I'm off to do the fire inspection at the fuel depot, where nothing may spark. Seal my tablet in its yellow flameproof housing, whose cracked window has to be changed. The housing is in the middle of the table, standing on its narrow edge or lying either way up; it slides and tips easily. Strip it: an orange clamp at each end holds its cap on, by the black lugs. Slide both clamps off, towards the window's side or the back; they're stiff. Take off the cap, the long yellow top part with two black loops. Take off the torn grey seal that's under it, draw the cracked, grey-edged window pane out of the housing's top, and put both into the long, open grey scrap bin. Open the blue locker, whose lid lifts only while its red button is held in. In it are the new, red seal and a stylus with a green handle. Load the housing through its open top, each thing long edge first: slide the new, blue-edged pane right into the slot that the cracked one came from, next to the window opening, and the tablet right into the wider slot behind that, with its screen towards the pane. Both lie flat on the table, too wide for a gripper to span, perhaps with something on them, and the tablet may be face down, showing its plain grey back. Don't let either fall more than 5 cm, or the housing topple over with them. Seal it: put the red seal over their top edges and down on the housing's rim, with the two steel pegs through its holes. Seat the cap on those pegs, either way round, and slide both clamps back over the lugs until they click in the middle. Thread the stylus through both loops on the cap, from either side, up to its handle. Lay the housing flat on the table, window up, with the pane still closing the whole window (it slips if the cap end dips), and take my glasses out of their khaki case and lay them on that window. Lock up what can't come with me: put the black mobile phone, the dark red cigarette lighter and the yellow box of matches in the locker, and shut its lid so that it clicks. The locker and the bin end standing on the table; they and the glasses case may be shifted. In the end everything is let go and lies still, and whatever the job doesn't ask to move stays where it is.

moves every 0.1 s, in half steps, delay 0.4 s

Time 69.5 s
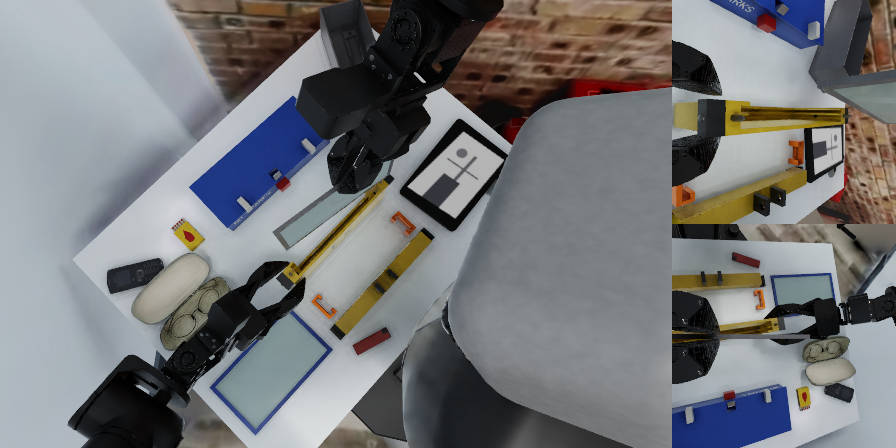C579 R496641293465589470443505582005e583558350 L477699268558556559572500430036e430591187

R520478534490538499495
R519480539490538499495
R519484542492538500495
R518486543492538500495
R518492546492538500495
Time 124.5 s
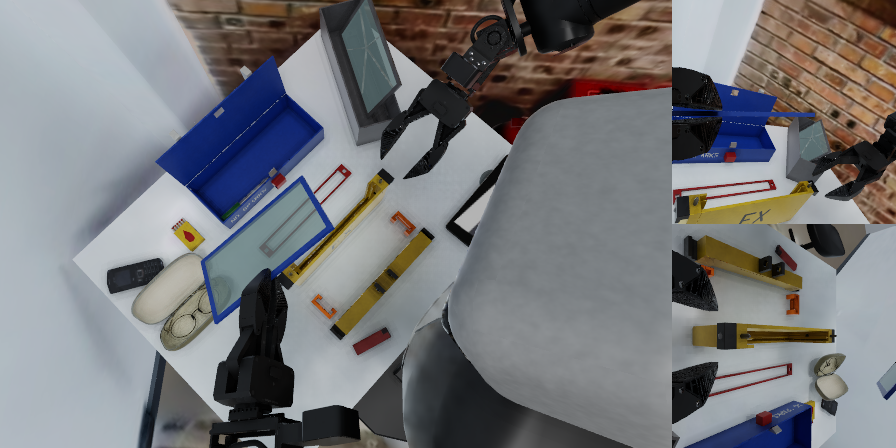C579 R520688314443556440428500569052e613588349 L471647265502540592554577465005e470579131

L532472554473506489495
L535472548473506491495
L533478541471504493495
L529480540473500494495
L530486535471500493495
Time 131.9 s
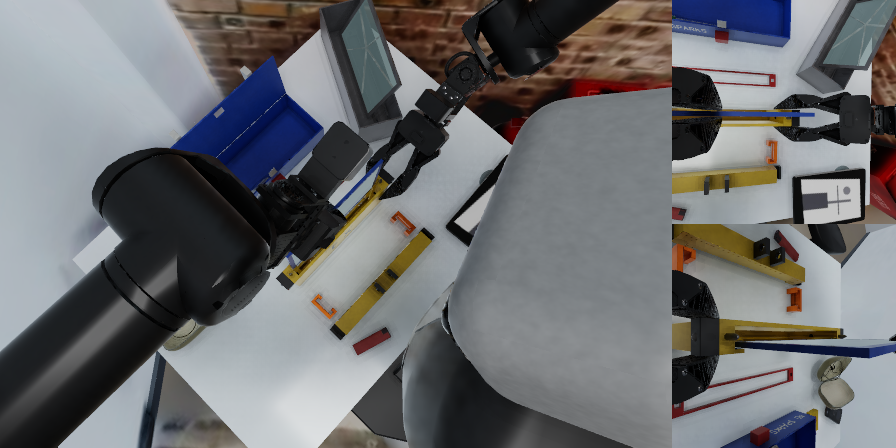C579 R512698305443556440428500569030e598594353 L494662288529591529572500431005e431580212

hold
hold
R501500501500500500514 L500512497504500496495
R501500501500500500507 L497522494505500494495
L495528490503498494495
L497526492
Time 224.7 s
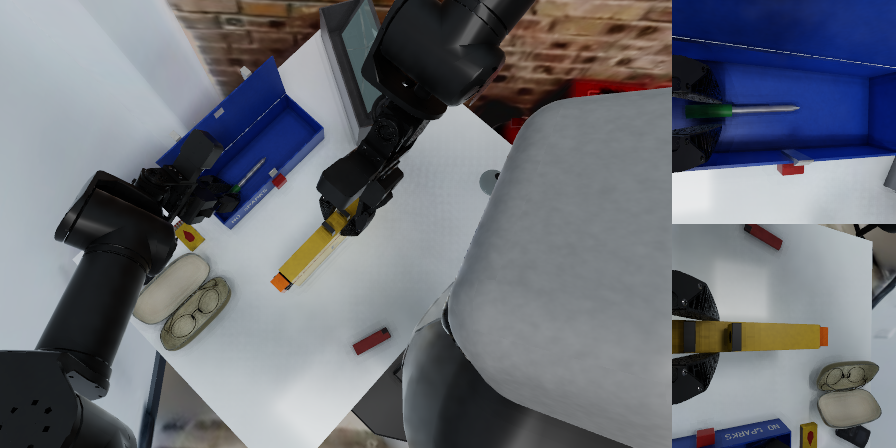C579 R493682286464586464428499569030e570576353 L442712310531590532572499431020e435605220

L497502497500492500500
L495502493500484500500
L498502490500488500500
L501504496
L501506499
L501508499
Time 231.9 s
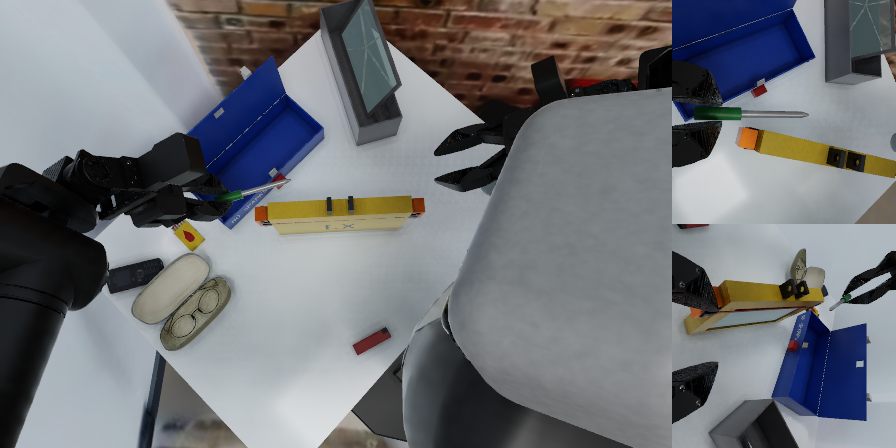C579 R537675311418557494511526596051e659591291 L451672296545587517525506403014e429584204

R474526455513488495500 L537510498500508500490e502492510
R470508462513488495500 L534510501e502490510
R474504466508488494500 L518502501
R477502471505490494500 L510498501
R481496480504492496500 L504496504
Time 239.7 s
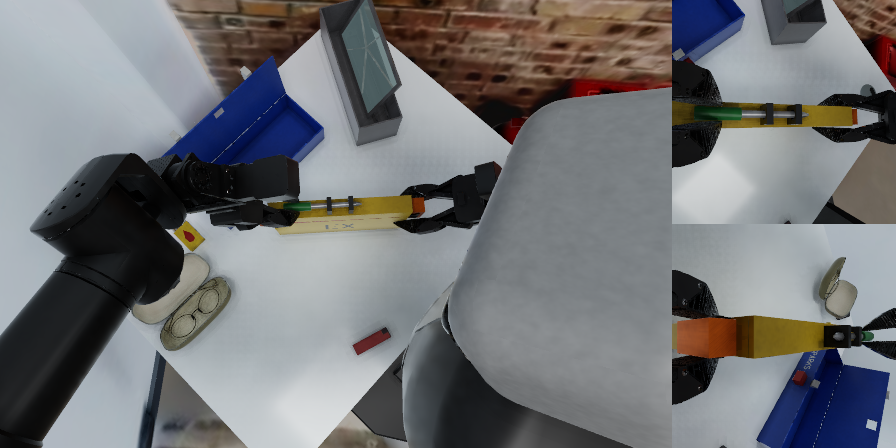C579 R522698295417555497496500600030e651619286 L479674293548587510505509400014e430582209

L507500501
L508500500
L511500499
L511502499
L513500501
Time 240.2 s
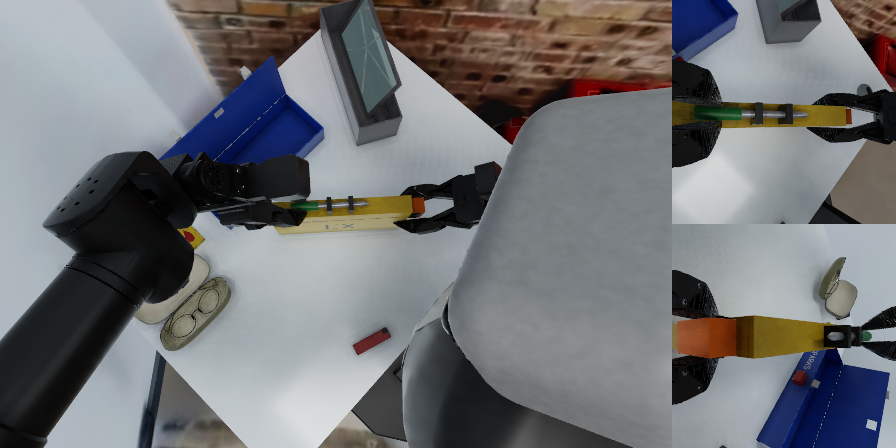C579 R522698295417555497496500600030e651619286 L482674293548587510505509400014e430582210

L511500499
L507500501
hold
hold
hold
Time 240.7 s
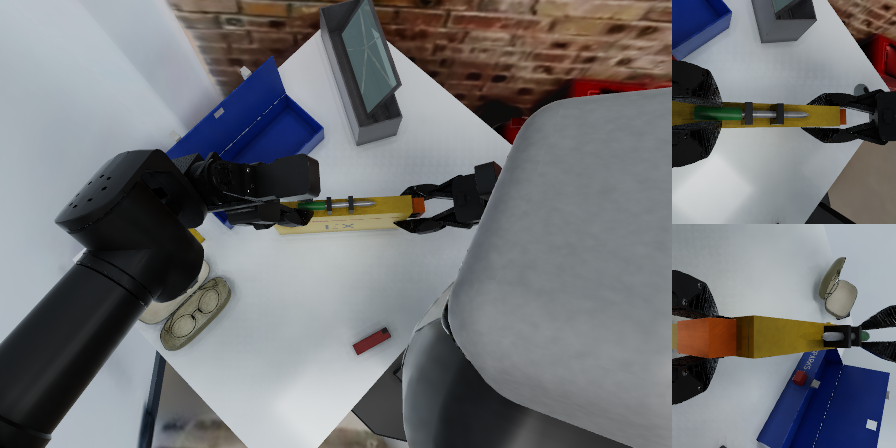C579 R522698295417555497496500600030e651619286 L485674293548587510505509400014e430582210

hold
R501502501500500500522
R501502501500500500522
R500500500500500500518
R500498500500500500507
hold
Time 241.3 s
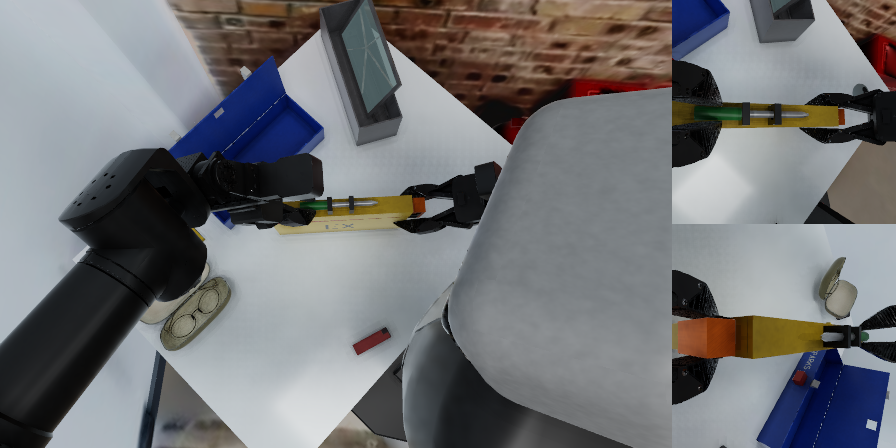C579 R522698295417555497496500600032e651619286 L486674293548587510505509400014e431582211

hold
hold
hold
R521482500
R545462501
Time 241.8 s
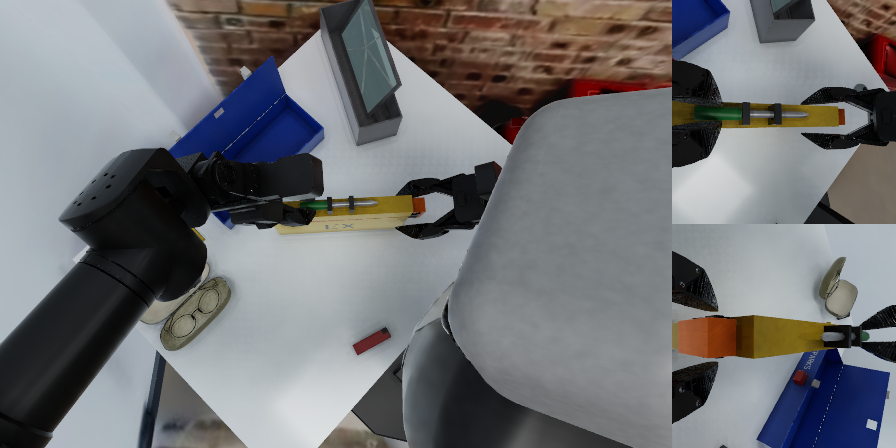C579 R522698295417555497496500600051e652618286 L486674293548587510505509400014e431582211

R557454500
R538474500
R530468500
R531448501
R535438500
R524464500e509454473
R516462501e506458470
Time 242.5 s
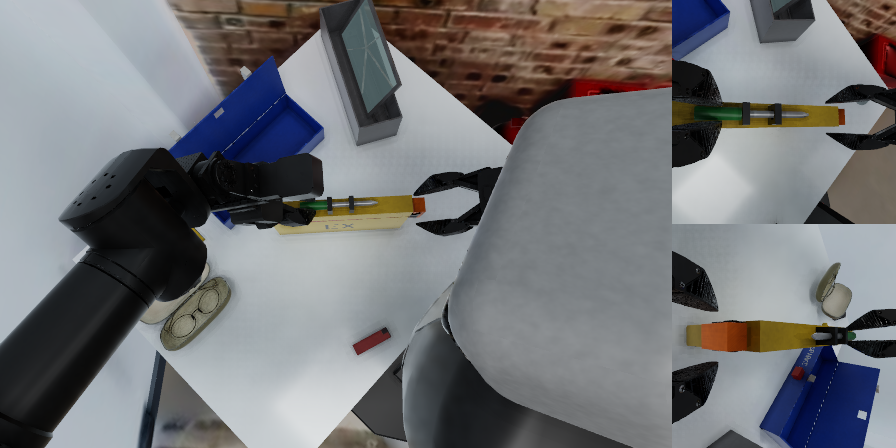C579 R531690295417555497496500600051e657605285 L486674293548587510505509400014e431582211

R516442504
R517428502
R513458501
R504488501 L503502470507500501490
L506504440511500502490
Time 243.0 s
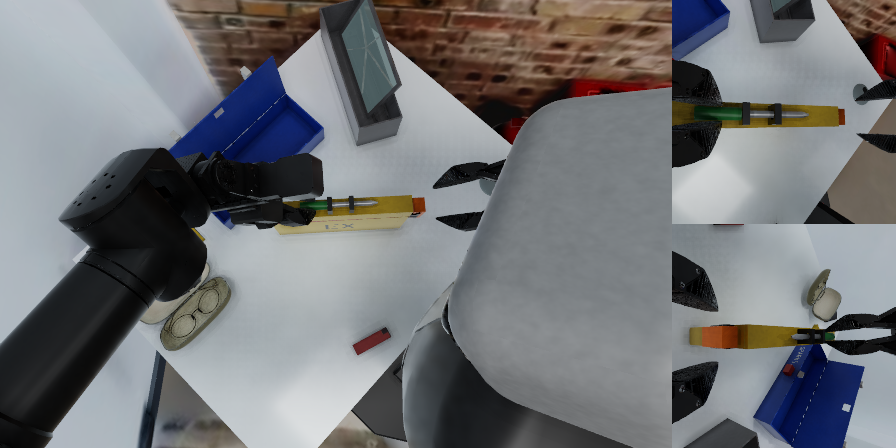C579 R537677295417555496496500600051e659592279 L486674293548587510505509400014e430582210

L505504435506500500490
L506510437508500500490
L505516432513500501490
L506516437507500498490
L504522442508498497490
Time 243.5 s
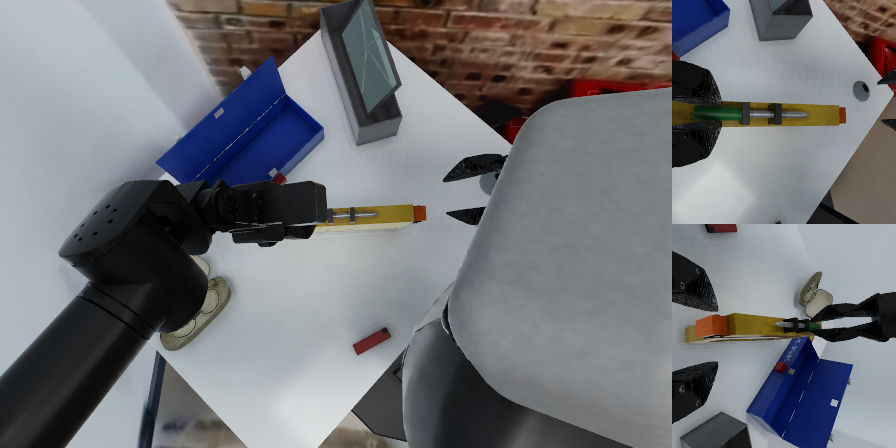C579 R539670296417555497496500600051e660583274 L486674287547587515505514401014e430582202

L504526439514498499490
Re501494514 L504526442508498500490
Re501494517 L505530450508498500490
L503538449513500498490
L503536452508498497490
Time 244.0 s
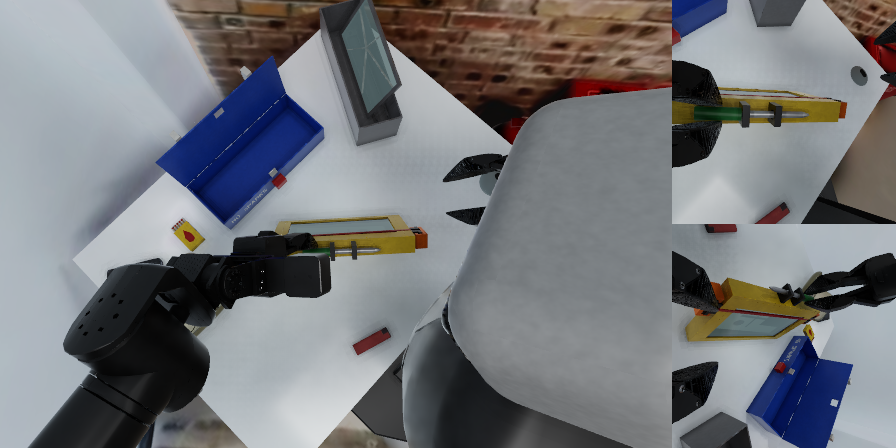C579 R539670296417555497496500600051e660583274 L487678272546585524504525403014e431585183

L504540457510496498490
L504546457514498499490
L505542459508498497490
L503546464507498498490
L504556466511500499490
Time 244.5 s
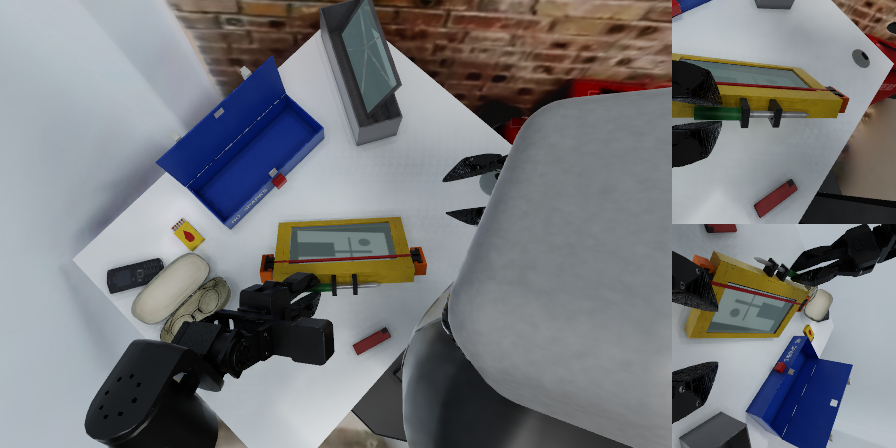C579 R539670296417555497496500600051e660582276 L487687259546583532504534406014e436590167

Re499494516 L501550469510498498490
Re501492517 L503544476507498498490
L503544481507500498490
L505540483507500498490
L502530486
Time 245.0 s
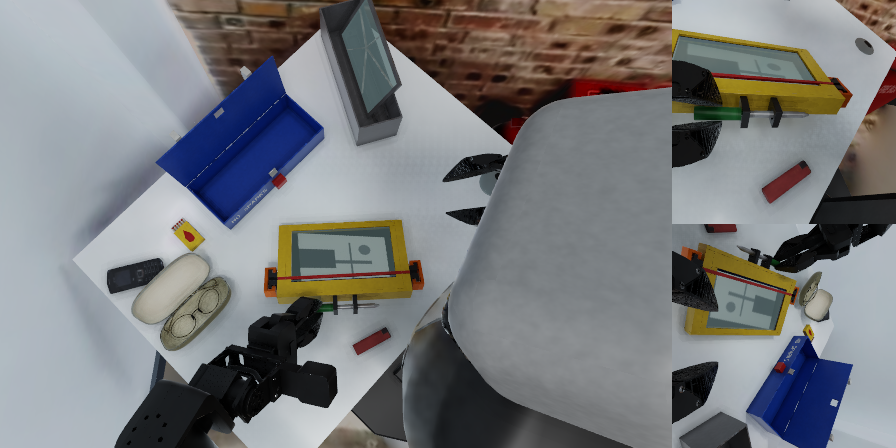C579 R539670296417555497496500600051e660582277 L488699251546579541504544410014e440594159

L502524489503500500490
L504520493506502500490
L505516494e491502516
L505514494
Re499494516 L504512496
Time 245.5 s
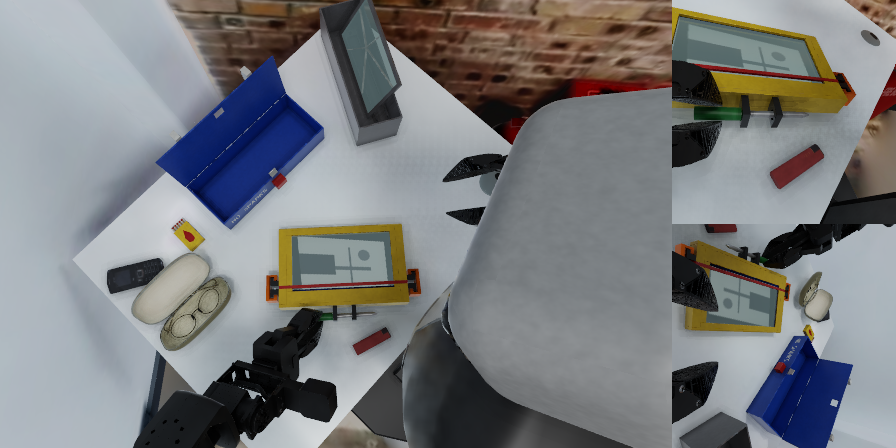C579 R539670296417555497496500600051e660582278 L488709247545576546505550413014e439596161

Re499494516 L503512497503500500490
L503512497
L503508497
L500504494500500500514
L500502494500500500509
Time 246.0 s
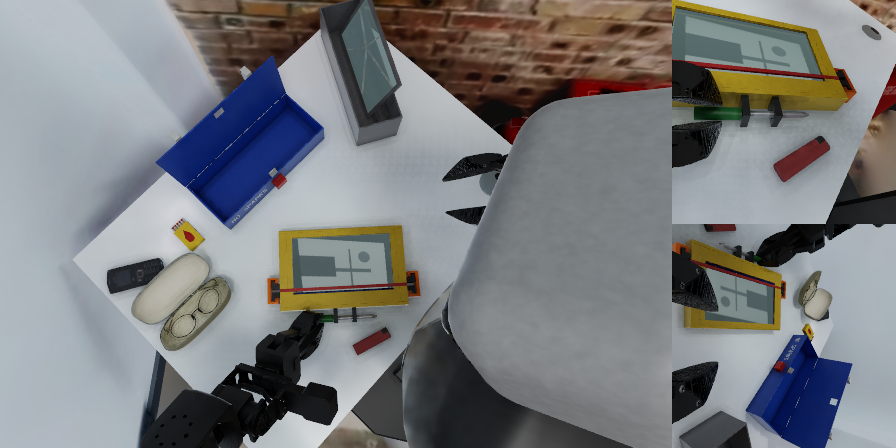C579 R539670296417555497496500600051e660581280 L488713246545575548504552415014e438597164

L500502494500500500506
L500502494
L500502494
L500502497
hold
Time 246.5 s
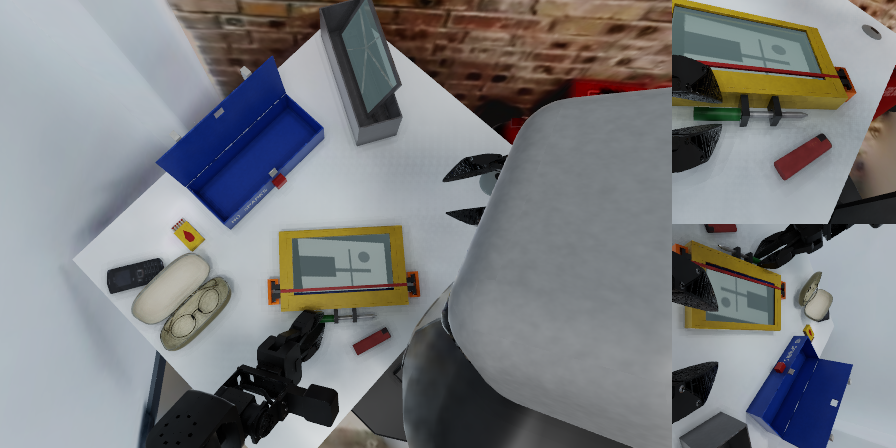C579 R539670296417555497496500600051e660581280 L488714246545575549504553415021e438598165

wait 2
L485470475497498497500
L470440453496498496500
L487444467491490492523
L513456485487484485523
L541466491483486480516
L544476497482486481506
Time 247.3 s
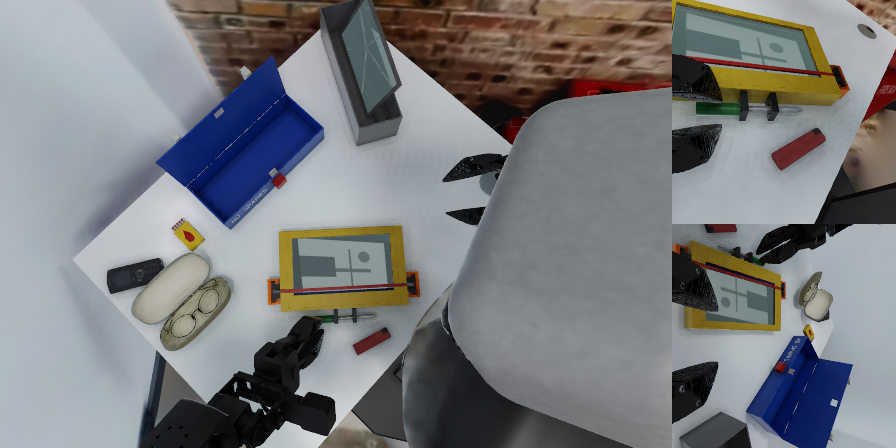C579 R539670296417555497496500600051e660581280 L487710242547575547504551414021e440596160

L548482498481486480500
L554486495479486478500
L553490492478486480500
L556492492479488478500
L553496492481488480500
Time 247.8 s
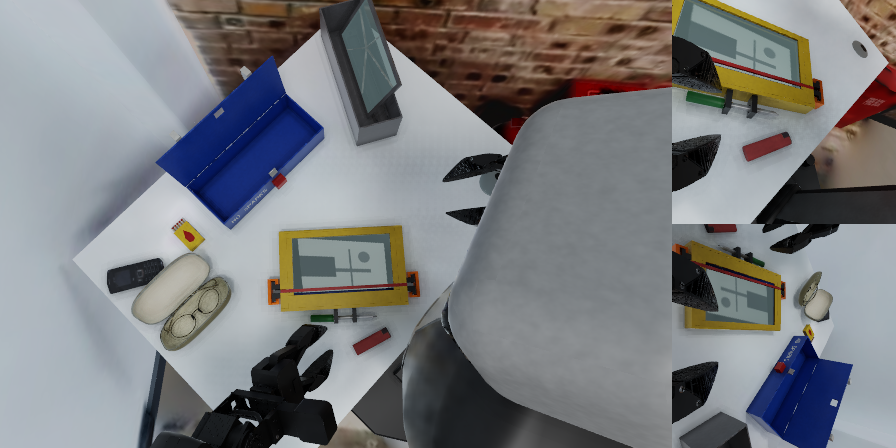C579 R539670296417555497496500600051e660581280 L493701237552574542523535409042e448595148

L544500494482490484500
L535498494488494486500
L525506496492496490500
L517514496494496495500
L510516495494498497500
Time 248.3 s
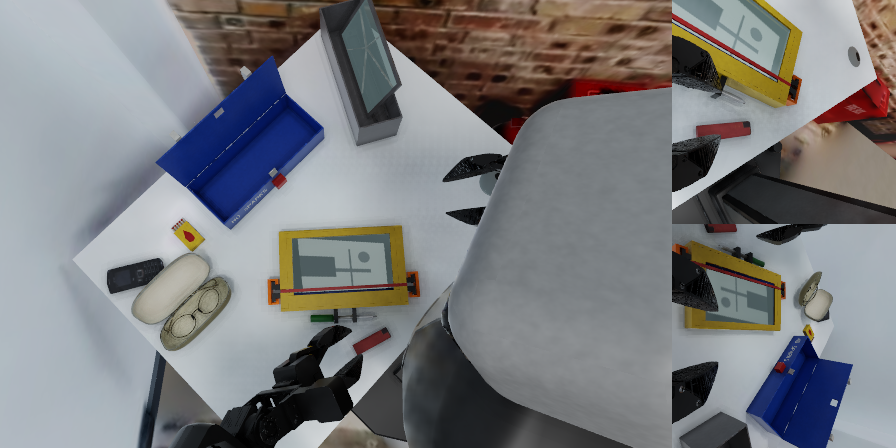C579 R539670296417555497496500600051e660581280 L505699236561571536541512409043e446595151

L508514497
L507512498497500497500
L507512495496498496500
L507512498
L506510500497500497500
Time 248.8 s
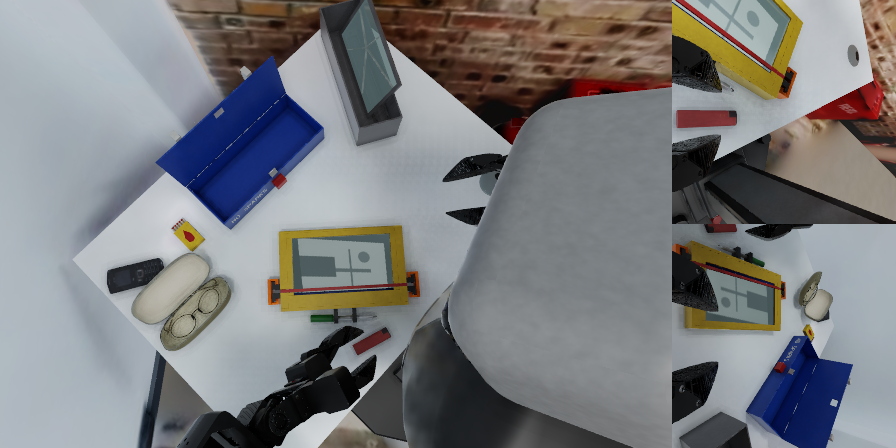C579 R539670296417555497496500600051e660581280 L510701235564569535545504411043e442596156

L503504500
hold
hold
hold
L501518501
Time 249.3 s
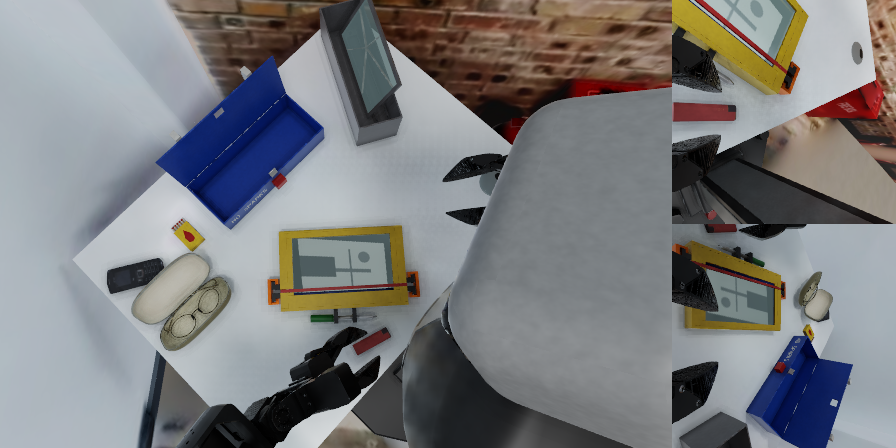C579 R539670296417555497496500600051e660581280 L512704234565568534546500411043e440597160

L501532501
L501534499
L501528499
L501520499
L501516499
L500514500
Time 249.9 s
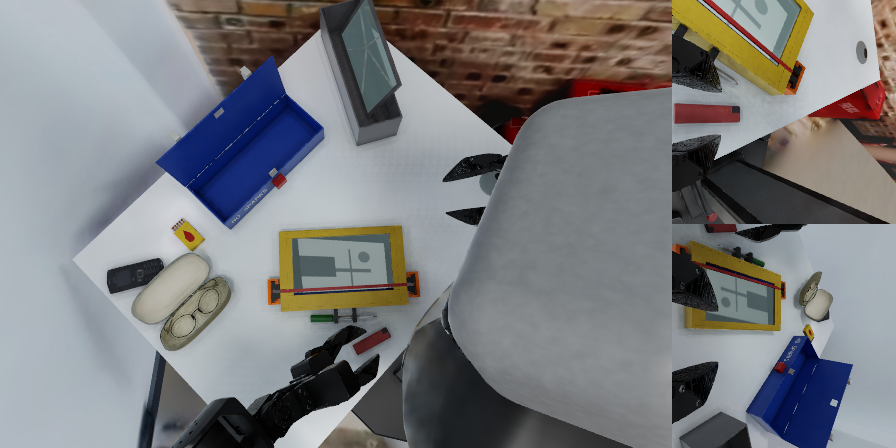C579 R539670296417555497496500600051e660581280 L512708235565568534546500411043e438599164

L500512500
L500512500
L500512500
L499514501
L499508501
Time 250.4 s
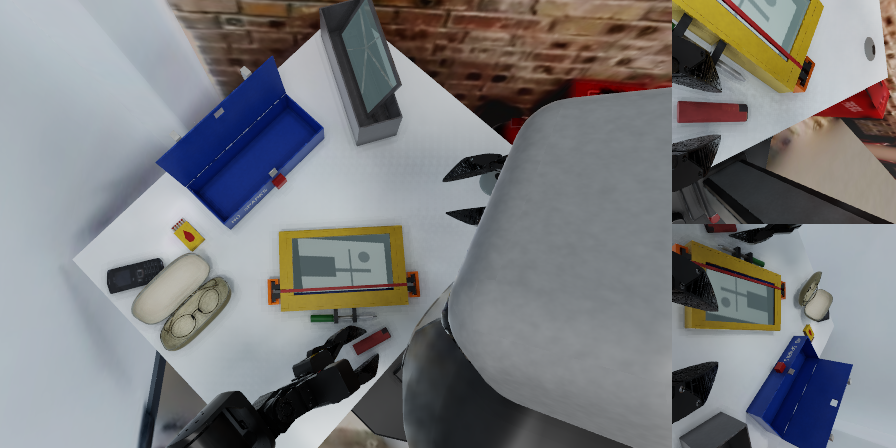C579 R539670296417555497496500600051e660581280 L512713234565568533546500411043e437602169

L500502500500502500460
L501500501500500500460
L499500501500500500467
L499500501501500501479
L499500501501500501479
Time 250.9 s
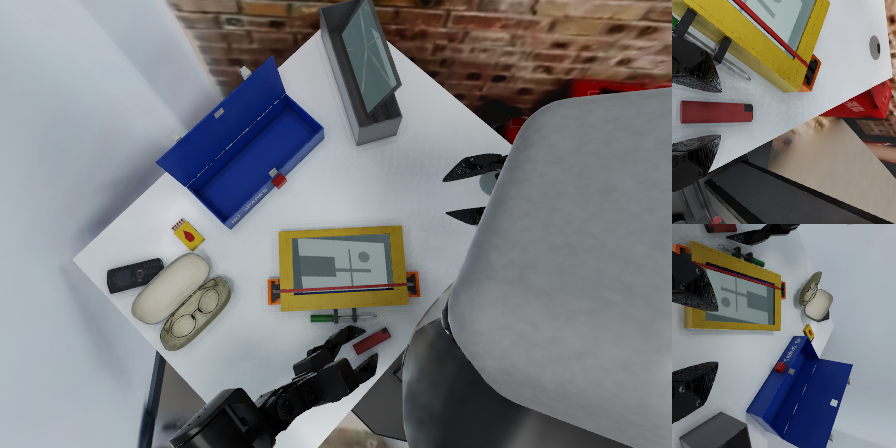C579 R539670296417555497496500600051e660581280 L512715234565568533546499411038e436603171

L500500500500500500479
hold
hold
hold
hold
